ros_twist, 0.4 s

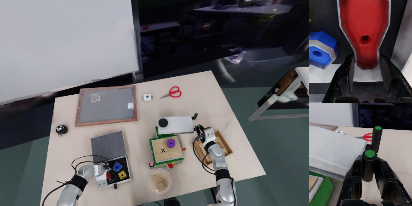R 450 -232 164, 89 38 -25, 39 -92 0, 18. L 256 261 32, 24 4 -97, -20 98 0, 34. Camera 73 -4 1067, 50 1 -87, 3 -100 1

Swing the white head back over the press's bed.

right_twist: {linear: {x: 0.000, y: 0.000, z: 0.000}, angular: {x: 0.00, y: 0.00, z: 0.00}}
right_gripper: {position: 0.012}
left_twist: {linear: {x: 0.000, y: -0.002, z: -0.002}, angular: {x: 0.02, y: 0.02, z: 0.00}}
left_gripper: {position: 0.046}
